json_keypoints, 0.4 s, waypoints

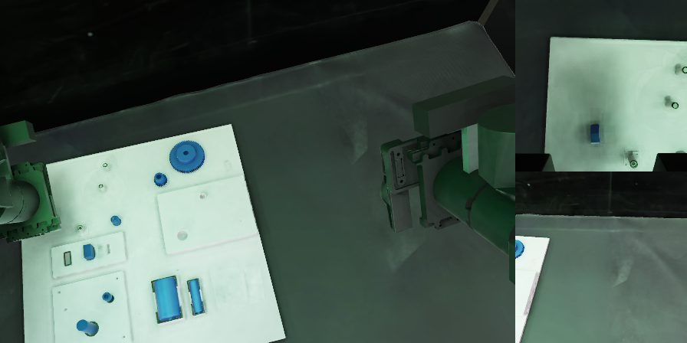R 340 -244 236, 76 1 -65, 1 -100 0, 73. L 505 240 64, 38 -1 -92, -4 -100 0, 23. Camera 182 -7 757, 41 -11 -91, -31 -95 -2
{"right": {"points": [249.4, -245.3, 314.8, 339.5, -197.1, 236.4, 340.9, -290.6, 236.3]}, "left": {"points": [459.5, 241.7, 175.1, 504.3, 218.7, 64.1, 505.9, 261.9, 64.2]}}

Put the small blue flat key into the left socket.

{"right": {"points": [249.5, -245.3, 314.7, 339.4, -197.0, 236.2, 340.9, -290.5, 236.1]}, "left": {"points": [489.6, 246.6, 142.2, 538.1, 225.0, 32.4, 537.4, 268.1, 32.1]}}
